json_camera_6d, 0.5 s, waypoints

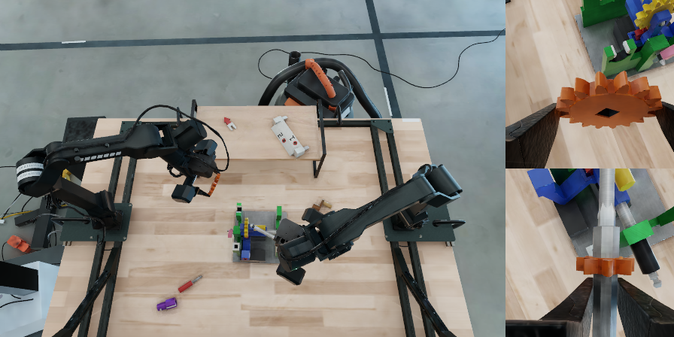R 105 209 870, -30 27 91, 47 -79 39, 16. L -119 42 930, 54 52 66, -35 85 -39, 69. Camera 1042, -2 -43 -90
{"right": {"position": [0.105, 0.209, 0.870], "rotation": [-0.833, -0.542, -0.108, 0.466, -0.795, 0.390], "gripper": 0.016}, "left": {"position": [-0.119, 0.042, 0.930], "rotation": [0.767, 0.018, -0.642, -0.346, 0.854, -0.389], "gripper": 0.069}}

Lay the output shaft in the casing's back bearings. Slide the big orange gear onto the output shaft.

{"right": {"position": [0.043, 0.128, 0.904], "rotation": [-0.949, -0.230, -0.213, 0.180, -0.956, 0.230], "gripper": 0.000}, "left": {"position": [-0.127, 0.081, 0.930], "rotation": [0.673, -0.365, -0.644, -0.130, 0.798, -0.589], "gripper": 0.058}}
